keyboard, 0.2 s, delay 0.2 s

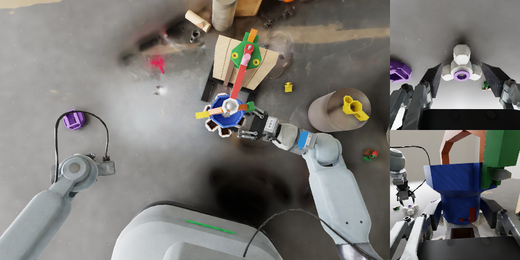R 59 678 94, -93 -1 37, 37 -1 93, 58. L -438 861 -83, -34 94 -3, 10 0 -100, 61. Camera 967, -5 100 7, 100 5 0

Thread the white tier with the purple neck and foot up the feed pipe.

R> x41 L> a5 f5 s1
